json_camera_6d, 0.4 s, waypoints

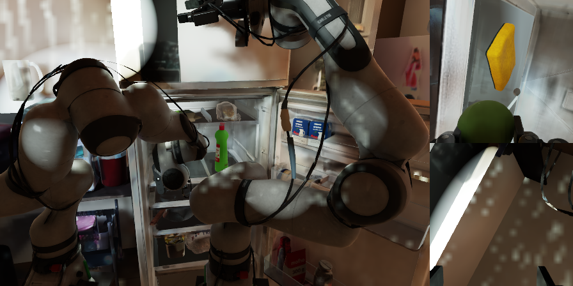R -87 -343 716, -97 5 23, -13 71 -70, 89. L -146 126 1216, -4 3 100, -23 -97 2, 46. Camera 812, 0 -95 -30
{"right": {"position": [-0.087, -0.343, 0.716], "rotation": [0.193, 0.705, 0.682, -0.129, 0.707, -0.695], "gripper": 0.089}, "left": {"position": [-0.146, 0.126, 1.216], "rotation": [-0.971, 0.232, -0.051, -0.233, -0.972, 0.023], "gripper": 0.046}}

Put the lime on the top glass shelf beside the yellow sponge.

{"right": {"position": [-0.087, -0.343, 0.716], "rotation": [0.193, 0.705, 0.682, -0.128, 0.708, -0.695], "gripper": 0.089}, "left": {"position": [-0.157, 0.080, 1.247], "rotation": [-0.990, -0.129, -0.049, 0.132, -0.989, -0.062], "gripper": 0.006}}
